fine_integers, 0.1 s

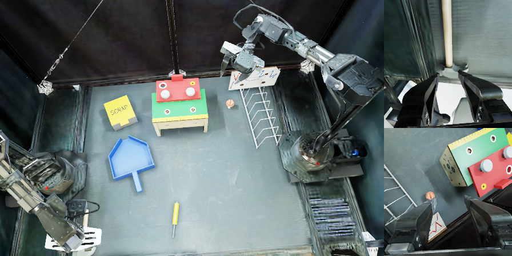R 255 -187 216, -29 42 -86, 44 86 27, 50. L -242 357 60, -5 21 -98, 0 -98 -21, 32. Camera -287 -20 983, 42 -2 -91, -9 -100 -2
25521,-18716,21574,-5463,-26489,-5166,4964,-24187,35742,6032,-29311,-8,747,3240

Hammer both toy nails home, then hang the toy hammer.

25539,-18725,21568,-5436,-26493,-5157,4966,-23761,36255,4081,-29241,53,484,3170
